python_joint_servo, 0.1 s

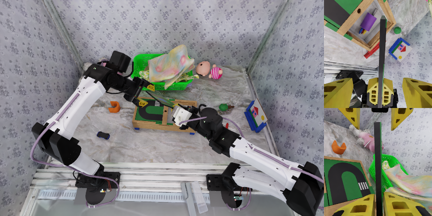R joints 47 54 33 11 0 -40, 244 -43 253, 68 71 -17, 63 -45 64, 6. L joints -28 88 95 -66 34 -80, 282 63 285, 15 -69 -71, 65 -47 59, 53. Camera -171 -8 869, 56 2 -83, 3 -100 -1
right.servo_j([0.820, 0.944, 0.576, 0.199, 0.000, -0.699])
right.gripper.move(0.006)
left.servo_j([-0.481, 1.534, 1.660, -1.148, 0.593, -1.392])
left.gripper.move(0.053)

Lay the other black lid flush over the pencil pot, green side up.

right.gripper.move(0.000)
left.servo_j([-0.504, 1.500, 1.594, -1.049, 0.593, -1.425])
left.gripper.move(0.054)
